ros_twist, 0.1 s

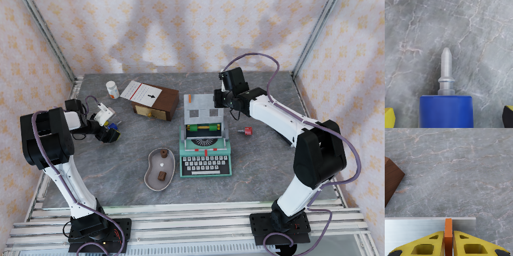R 434 -127 188, 69 18 -70, 13 -98 -13, 5. L 416 332 18, 45 -45 -77, -71 -71 1, 78. Camera -161 14 866, 56 -3 -83, -4 -100 1

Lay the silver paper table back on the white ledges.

right_twist: {linear: {x: -0.046, y: 0.018, z: -0.037}, angular: {x: 0.00, y: 0.00, z: 0.03}}
right_gripper: {position: 0.000}
left_twist: {linear: {x: 0.000, y: 0.000, z: 0.000}, angular: {x: 0.00, y: 0.00, z: 0.00}}
left_gripper: {position: 0.078}
